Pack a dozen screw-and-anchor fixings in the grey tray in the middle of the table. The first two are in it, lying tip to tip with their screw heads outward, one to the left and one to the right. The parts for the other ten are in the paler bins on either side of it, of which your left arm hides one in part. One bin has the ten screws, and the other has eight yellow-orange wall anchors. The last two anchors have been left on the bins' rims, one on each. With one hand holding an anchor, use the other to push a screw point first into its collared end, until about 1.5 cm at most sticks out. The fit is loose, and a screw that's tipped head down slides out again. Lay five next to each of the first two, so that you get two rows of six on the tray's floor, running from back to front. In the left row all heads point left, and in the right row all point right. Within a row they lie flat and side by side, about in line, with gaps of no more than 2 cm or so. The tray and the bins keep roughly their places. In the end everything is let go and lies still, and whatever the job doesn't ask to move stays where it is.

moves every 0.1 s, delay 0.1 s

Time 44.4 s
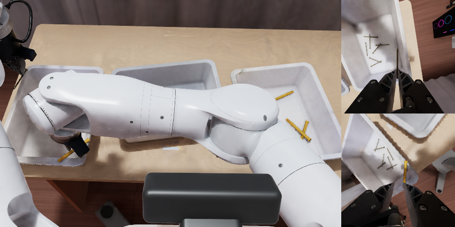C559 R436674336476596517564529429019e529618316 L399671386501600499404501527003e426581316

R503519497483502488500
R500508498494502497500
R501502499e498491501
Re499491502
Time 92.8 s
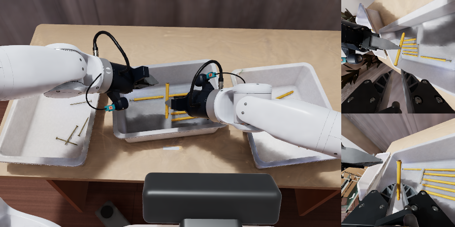C559 R496678367431559541572558538007e605623298 L488666375568564536429569512016e411573303

R504481501482511498494 L481503504473475498500
R506476500478514497494 L482502506474474498500
R514486502478520494494 L483502504475474498500e503498502
R520500503480525492494 L482503505476473499500e503500503
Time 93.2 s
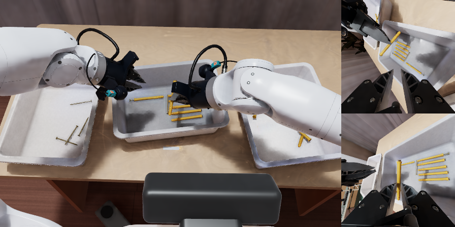C559 R501674367442573535579561503007e603620301 L479668375557576530437564456016e411570302

R517516501483529488494 L483503505477471500500
R511524500486531485494 L482504504477471501500
R502527496485530486494 L483504504479470501500
R499527496483529487494 L482504505480469501500
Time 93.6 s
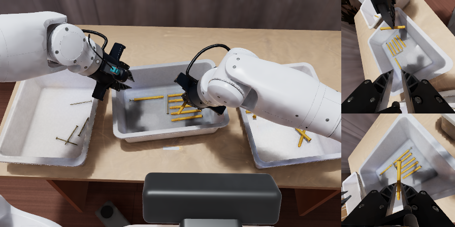C559 R510681368473590534578541452007e595621307 L471670376544586524467540415016e413570304

R498525497482530489494 L483504503481468502500
R497525498481531490494 L482504505483467503500
R496526498480530493494 L483505503484467504500
R496527499481531496494e457501511 L483505503484467504500
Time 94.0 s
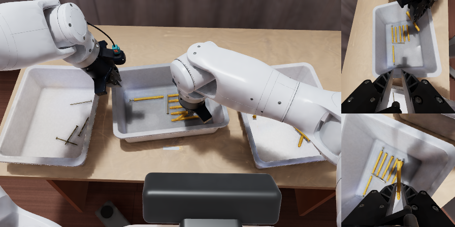C559 R511692366500599513550511414007e578623316 L463673377530594517513514402016e417570307

R497527499484528498494e465504506 L484504503486466505500e505510509
R499526501487523499494 L483504504487465506500e505511509
R497524498492514500494 L485505504489465505500
R498522496496506500494 L483505505490465507500
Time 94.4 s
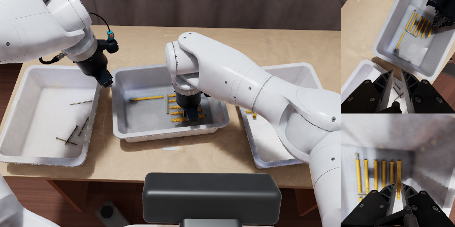C559 R512703367503600491515491402007e565625318 L454675378515598508561497421016e419574310

R497514496 L486505503492469507500
R498508497 L488504503494473506500e514501509
R498503499499499501514 L492503502496480505500e518493509
R498502499500499501507 L490501503498486506500
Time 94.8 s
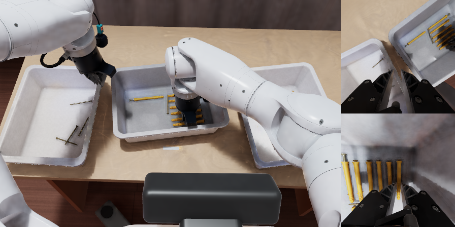C559 R511707366503599489512489401008e562627318 L449678379504600501590497456016e423576313

R499501498 L496499502499493503500
R499501498 L499499501
L501498501
L501498501
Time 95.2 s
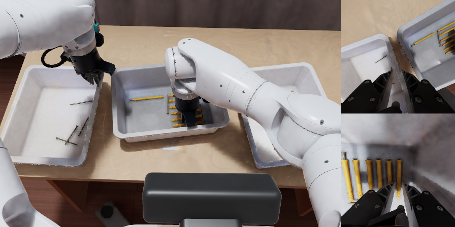C559 R511708366502599489513489401013e562627317 L446678379500600500593500464016e426575315

L501498501
L501499501
hold
hold
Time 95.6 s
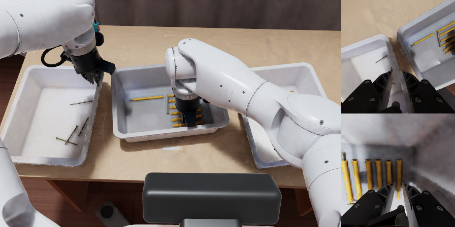C559 R511708366502599489512489401013e562627318 L447678379500600500593500464016e426575315

hold
R500489500
R501478500500498500500
R507468505501487501500
R512465507502477503500 Le513489502
R520467510502469504500 L510502500500498500500e522486505
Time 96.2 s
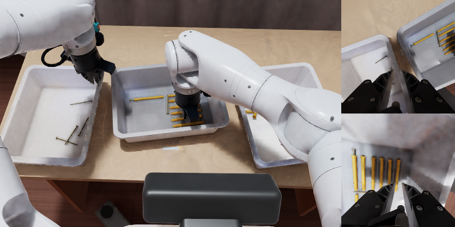C559 R511699366502599489527489404013e566624319 L447678379501600500593499464016e427575315

R526470511502464504500 L516503501501496502500
R532473513503464503500 L533509499500493500500
R534476514503464503500 L542514498500492500500
R537480514503463503500 L551519498500491500500e542502513
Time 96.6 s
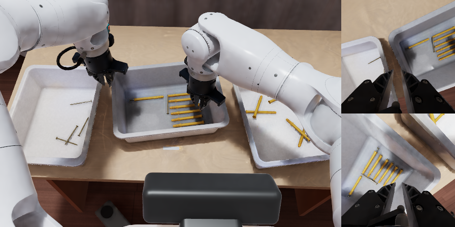C559 R520688369501600492573494432013e576617319 L457680379500600500596500473016e436572318

R538483514503463503500 L556523497500489500500e544507513
R539487514503464502500 L556525499500488501500
R540489514503464502500 L557525499500488500500
R540491514503464502500e522479494 L551524500501490500500e485557510
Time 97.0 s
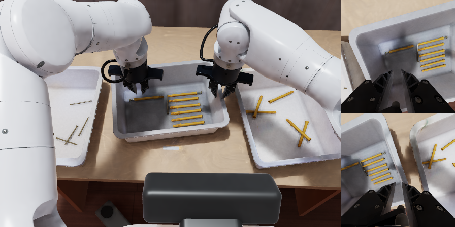C559 R534682374499600496599500484013e585611316 L478688378498600500599502489016e450577323

R545492515504465501500e504400503 L552523497500488496500e490559507
R529494510503480499500 L533515496499493496500
R543491512503471497504e471396505 L522513497499496497500
R557488517504461497500e476419500 L517512501500495499500
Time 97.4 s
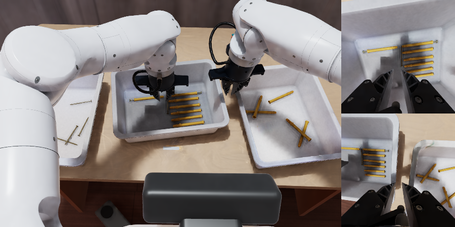C559 R540683377495600499598505521014e588597317 L493695377499600500600501501016e448594325

R567489517504451497500e483440497 L514510499e503520500
R577490513502442496500e488453495 L508505499e496517499
R584494508500434494500e490465496 L504502500
R590497502498426491500e493475497 L503501500
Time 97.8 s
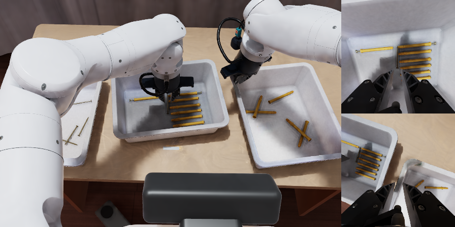C559 R547683386493599511587501549017e585584317 L496698377499600500600501503016e449600325

R594503494496422487500e496487498 L502501500
R596508488495421484500e499498500 L501502500e494513498
R591515486495426483500 Le493517497
R578520491497437485500 L504502497
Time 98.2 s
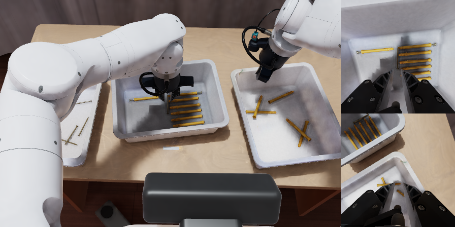C559 R567684391490599513533490594017e584582317 L496698378499600500600501504016e448602325

R553524497499451490500e502524504
R533525501501465495500e502526503
R516520503502478499500 Le494517497
R512516502502485498500 Le494519496
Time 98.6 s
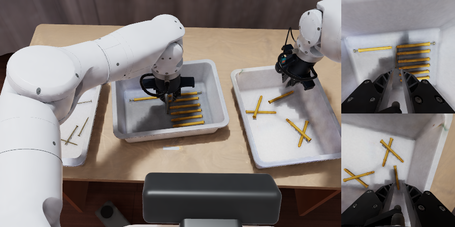C559 R585692390495599509468490594017e584589318 L497698378500600500600500504016e447604325

R506508501501492499500 L502501498
R502503500 L498500501
L498499502
L498499501
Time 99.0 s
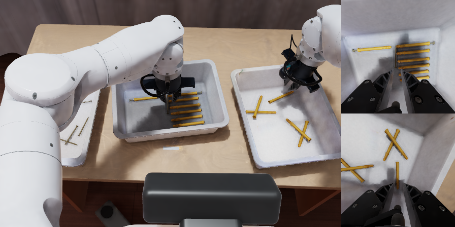C559 R587695391495599510458489590017e584592319 L497698377501600500600499504016e446608324

hold
hold
hold
hold
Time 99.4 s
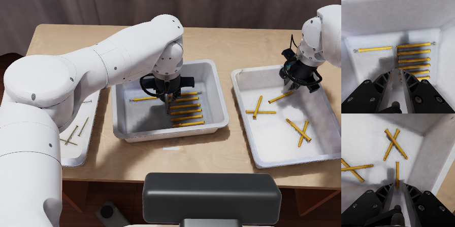C559 R587695391495599510458489590017e584592319 L497698377500600500600500504016e445608324

hold
R500509500502500500500 L498508499500502500500
R500518501503499501500 L497515498
R501524498502499502500 L496519496500502501500
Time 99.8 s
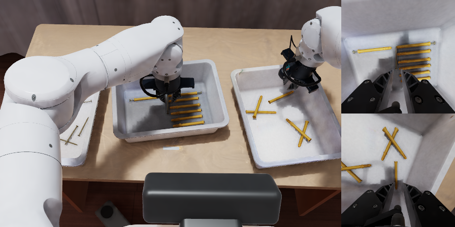C559 R587697392495599512458487590017e584593319 L497700377500600500600500502016e445609324

R502524498502499501500 L497520497
R502519498 L499516498e502515497
R501514498 L500513498e502514497
R500509500 L503509498
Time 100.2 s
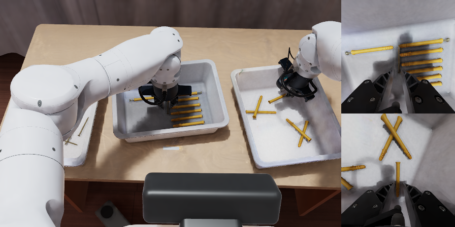C559 R587705391493599514457484589017e584598319 L495706377499600501600501501016e446614323

R500507500 L502507500
R499504500501500501483 L502503501500500499483
R499503500500500501483 L501501500500500499483
R500501500500501500494 L500500499500500500495
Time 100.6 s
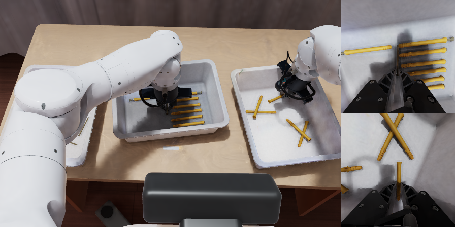C559 R587708391493599515456484589007e583600319 L496709376500600500600500501004e447615323

R500501500500501500494 L500500500
R499493499500500500494 L500493500
R500486499 L500485500
R502474502 L501474501
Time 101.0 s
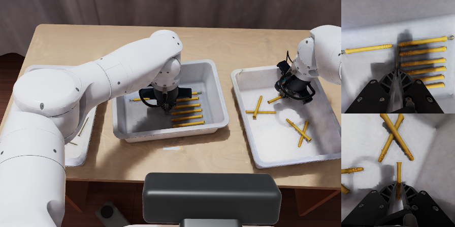C559 R586707391493599514457484589007e584598319 L495707376499600500600501501003e446615323

R503466503 L501468502
R502476503 L501479503
R502489503 L501492502e498501499
R502498501
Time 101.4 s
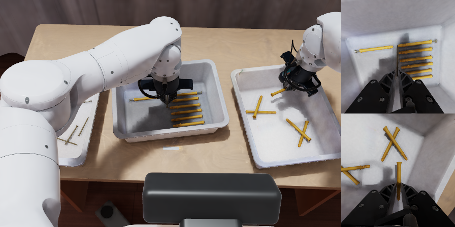C559 R587698391493599515457484589007e586591318 L496698376499600501600501501003e443611323

R502499501
R502499501
R502499501
R502499501
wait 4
L498489501500503500497
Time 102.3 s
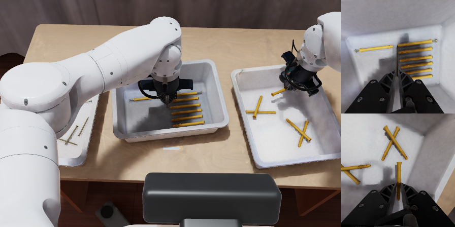C559 R587698391493599515457484589007e586591318 L496698376500600500600500501003e443611323

L496479501500505500497
L492466503501513498497
L489459504502521497497
L483465508504528496497
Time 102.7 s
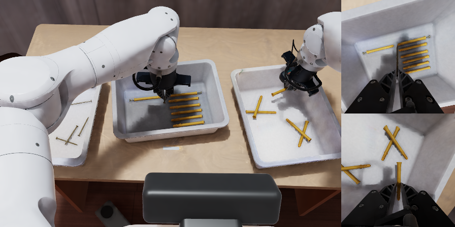C559 R587698391493599515457484589007e586591318 L493689376501600500599499485003e439606323

L480475509506534494497
L471480508507536497497
L465477507508544497497e491438489
R494490498500506504494 L462474505509551497497e485447485
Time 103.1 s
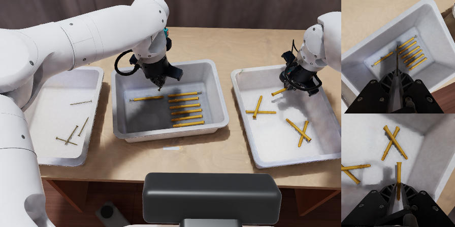C559 R587698391493599515457484589007e586590317 L491681380510599507588495452003e434591322

R488480496501512507494 L460472502510557497497e482452482
R473471493502519512494 L461473499512561498497e479459480
R461466489501524517494 L464474496514564499497e478466480
R449467484500528521494 L468478495516561501497e477476481
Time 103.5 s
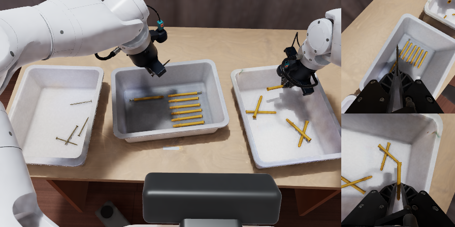C559 R580690389485597518480479596007e591583314 L486673387523596518554502416003e430579318

R442470481499530522494 L475482498517553501497e479487484
R437477477496530524494 L486485505517540499497
R436480477495529525494e528505479 L495487510518532497497
R436485476492528525494e526515482 L497488510520530497497
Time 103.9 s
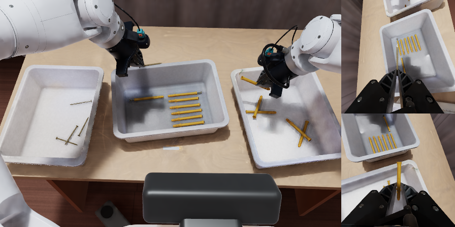C559 R556679382465589528531483594007e601577305 L479666388538590521487528405003e423574313

R434489475491528527494 L496488510521530498497
R435494474489526527494 L500489508521530499497
R435498471486524527494 L503490509522528500497
R435499473485523527494 L508491507524527501497
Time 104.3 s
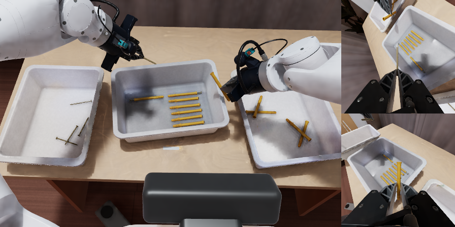C559 R530674374446576536568514572007e608585300 L480661393552581528450556434003e418575310

R434501472484522528494 L512493505525527502497
R441506477486517524494e492533511 L516494502525527503497
R447512480487512519494e487534514 L518495502525526504497
R462516492492506510494 L520494501526524504497e494511499
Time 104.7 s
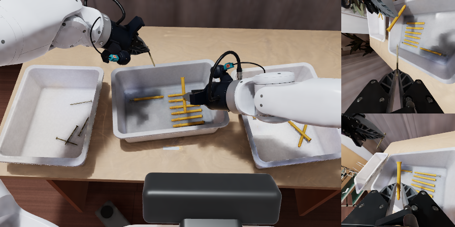C559 R505673367432560542573552544007e606595303 L485657395562570534430570485003e416576309

R473518500497500503494 L519494502527523504497e494512500
R486510504 L518497501524519503497
R493504499 L517500501521516504497
R498501499 L515509496511509502497
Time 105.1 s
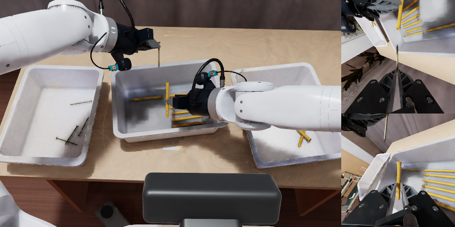C559 R497678367430558542571558540007e601601308 L492655397570560539429561534003e415580309

L513517493502503501497
L507515492
R498501498 L503508494
L500505496
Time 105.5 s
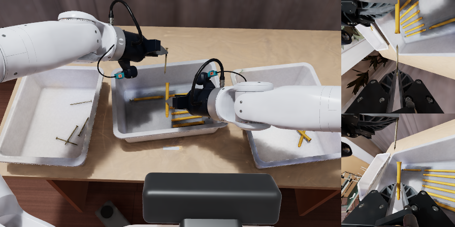C559 R496678367430558542571558540007e601601308 L497658395572558539430558542003e416581310

L499504496
L498503498
L498502499
L498502500
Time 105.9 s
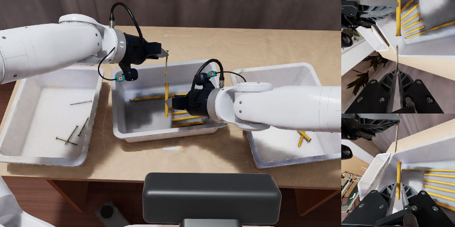C559 R496678367430558541571558540007e601601308 L497659393572558538430558541003e415582310

L499502500
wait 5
L500501500502498499497
L500502499504496497497
L500504496504496497497
L499504496504497497497
L500503497
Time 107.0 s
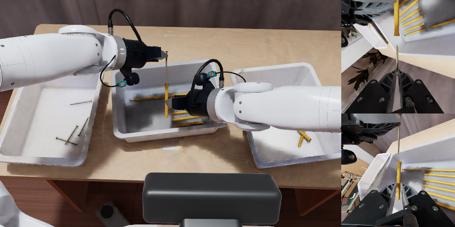C559 R496678367430558541571558540007e601601308 L497660393571554546430558541003e413583309

L499502498
hold
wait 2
L501500498
L501501497
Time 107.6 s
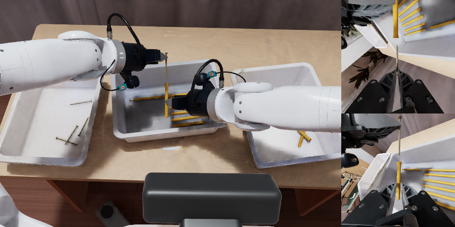C559 R496678367430558541571558540007e601601308 L496661393571552547430558541003e413584308

L501502496
L500503496
L500503497
L499503498
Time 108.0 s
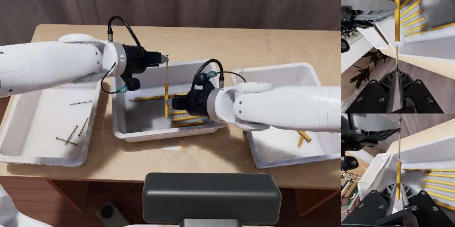C559 R496678367430558541571558540007e601601308 L497661391572552546431559542003e412584308

L499503497
L499503497
L500502497
L499502498
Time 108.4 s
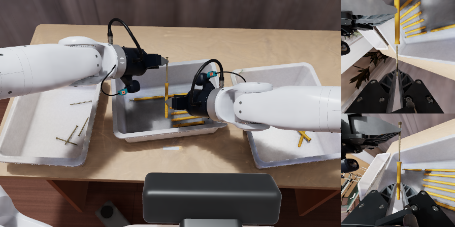C559 R496678367430558541571558540007e601601308 L497662390572552546431559542003e412584308

L499503498
L499503498
L500502498
hold
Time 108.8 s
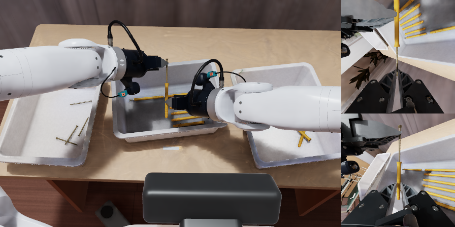C559 R496678367430558541571558540007e601601308 L497663390572552546430559542003e411584308

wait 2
L499502497
L500503495
L500505493
L500506492
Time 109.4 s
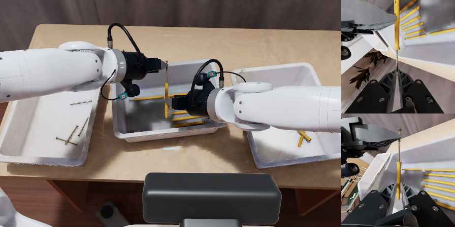C559 R496678367430558541571558540007e601601308 L497664388572552547430559542003e411585307

L500508489
L500508489
L500509488
L500508488
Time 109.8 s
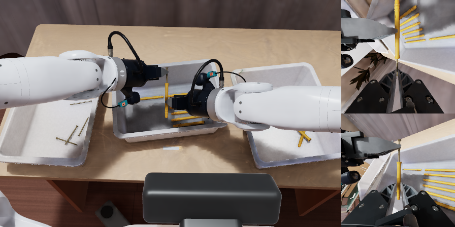C559 R496678367430558541571558540007e601601308 L497666384572552547430558542003e410585306

L500508489
L500507491
L500506493
L500505494
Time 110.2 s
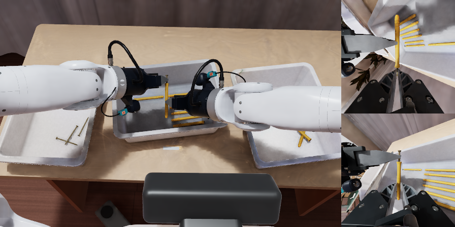C559 R496678367430558541571558540007e601601308 L497669380572552547430558542003e408586305

L500502496499500501514
L500501498499500501514
L500499500500500500510
hold
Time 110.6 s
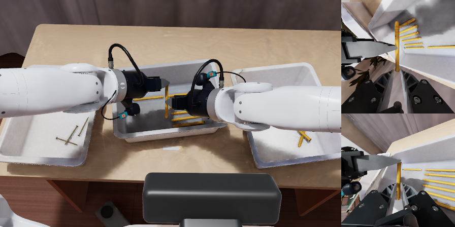C559 R496678367430558541571558540007e601601308 L497670379571553546430558541015e408586305

hold
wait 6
L493494496
L486489491
L472485492502503506500
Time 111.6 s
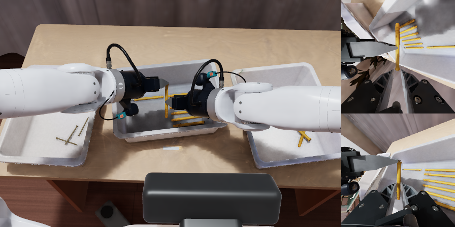C559 R496678367430558541571558540007e601601308 L495669378571553546430558541016e407585303

L463483494503506511500
R499502503503498495494 L450487506506510520500
R497505505505495490494 L442495513507515528500
R493507508509489483494 L438502519507517530500
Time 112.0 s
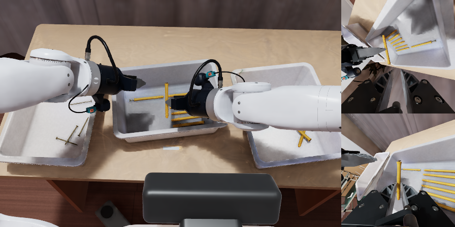C559 R496679367432560541573554542007e599600310 L478665376563566540425539554016e402579296

R491508511511486479494 L439508518506519530500
R487509513513482476494 L440519516503520530500e516491516
R486511514513479473494 L442525515501522529500e521496523
R486512515512477471494 L449535513499523527500
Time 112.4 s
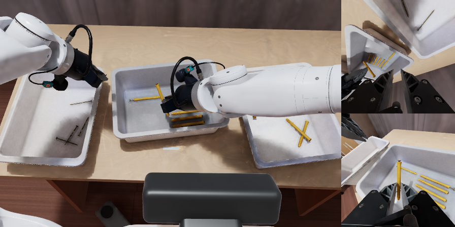C559 R493684371445574537573522564007e588595317 L453670383541586530436503577016e408573299

R485511516511476472494 L454543511497524527500
R485511516509474473494e445490512 L466545507496522523500
R485512515507474473494e442494508 L477544505495519520500
R486512516505474474494 L486536502495515515500
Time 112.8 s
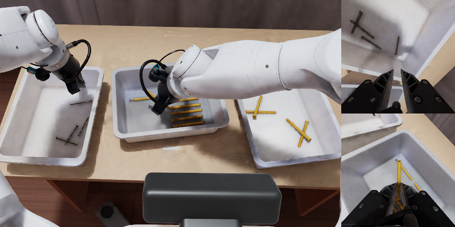C559 R489690377466589531547487587007e566589323 L437686387516597518467489594016e419577311

R485511515504473474494 L493528502496512511500
R487509515503475477494 L496514501498506505500
R487508513502478480494 L500505500
R490508509501484485494
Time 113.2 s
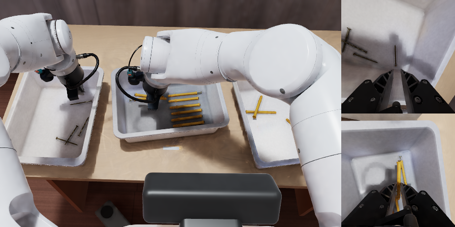C559 R485695383488596525505475597007e542590323 L434695387506599512481490598016e426583317

R490507506500488489494
R495504503500493495494
R497502501e499506500
hold
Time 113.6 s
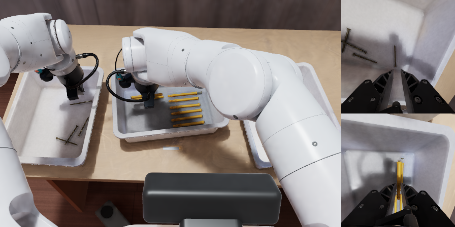C559 R482697385496597524487476596007e530595320 L434696387506599512481490598016e426583317

hold
hold
hold
R503507501499501499494
R505514502497501499494
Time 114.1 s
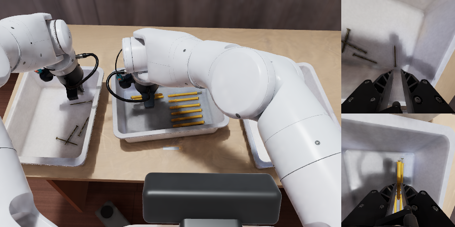C559 R483697385496597524488476596007e531597320 L434696387506599512481490598016e426583317

R504519501497500499494
R502520500
R500517499
R499513499
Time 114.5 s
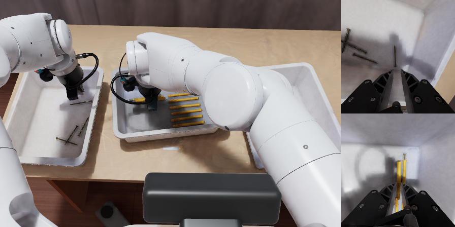C559 R485704386498598521488479597007e529604319 L434696387506599512481490598016e427583317

R499509500e500515498
R499507500e501513498
R498504498498501501514
R500501500499500500507
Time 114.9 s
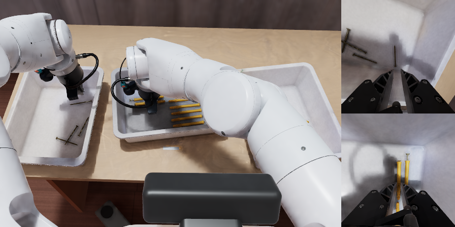C559 R484707385498598520488480597008e529608319 L434696387506599512481490598016e427583317

hold
hold
hold
hold
